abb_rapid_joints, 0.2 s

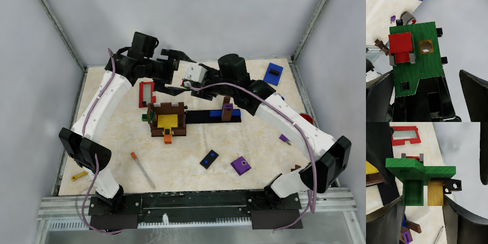R joints 39 81 83 -28 -11 -45, 341 -32 322, 58 70 -42, 77 -29 57, 52. L joints -28 100 114 -58 28 -99, 346 1 355, 35 -71 -61, 71 -22 66, 89. Camera -194 7 963, 51 2 -86, -2 -100 -4
T_ROB_R: MoveAbsJ [38.6,81.0,82.9,-28.2,-10.6,-45.4], vmax, fine, tool0;
T_ROB_R: g_MoveTo 51.6;
T_ROB_L: MoveAbsJ [-28.1,99.7,113.8,-58.4,27.8,-98.8], vmax, fine, tool0;
T_ROB_L: g_MoveTo 89.5;

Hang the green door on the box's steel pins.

T_ROB_R: MoveAbsJ [38.7,80.8,82.8,-26.6,-10.4,-45.6], vmax, fine, tool0;
T_ROB_R: g_MoveTo 11.3;
T_ROB_L: MoveAbsJ [-27.3,99.2,114.9,-61.4,28.7,-97.8], vmax, fine, tool0;
